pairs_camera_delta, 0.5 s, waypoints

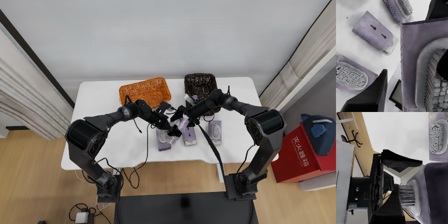R 45 50 883, -77 49 40, 63 50 60, 66. L 24 83 881, 66 45 60, 53 29 -80, 99. Camera 1014, 1 -50 -87

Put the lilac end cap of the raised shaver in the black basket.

R: position x=-1 y=-2 z=+3 rotation rx=+0.5 ry=+0.6 rz=+0.8 grip=-41 | L: position x=-15 y=-8 z=-12 rotation rx=-0.8 ry=-0.4 rz=-0.2 grip=+1
